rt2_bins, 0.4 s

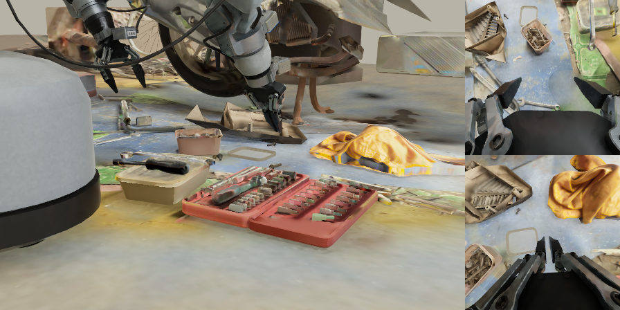R 478 -90 75, 49 12 -87, 24 -97 0, 9. L 281 213 141, 20 -46 -87, -91 -41 0, 100. Camera -250 -919 313, 57 78 -26, 81 -59 0

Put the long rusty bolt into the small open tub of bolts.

0 102 111 125 127 129 120 207 128 128 128 128 128 128 1
